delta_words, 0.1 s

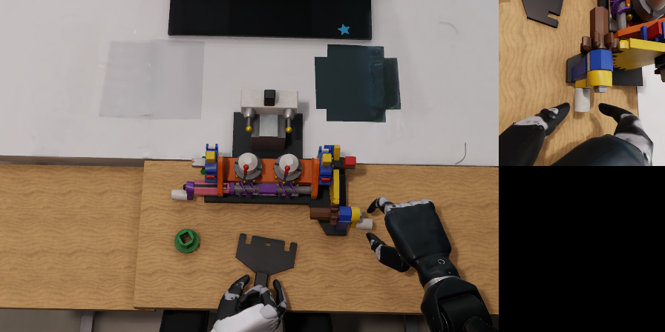R 193 1070 296, -49 81 31, 2 -35 94, 32, tips 10 92 162, 11 145 178, -5 100 117, -19 108 113, -38 117 111. L 17 1092 208, 11 39 91, 99 7 -15, 36, tips 10 99 159, 11 159 162, 26 112 111, 34 109 111, 57 108 108. Camera 1117, 0 94 35, 100 0 0

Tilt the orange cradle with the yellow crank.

R left 3 down 3 away 1 tipaway 0 open 6t500500500i500500500m500500500 L down 4 away 1 tipright 1 close 3t500499500m500500500
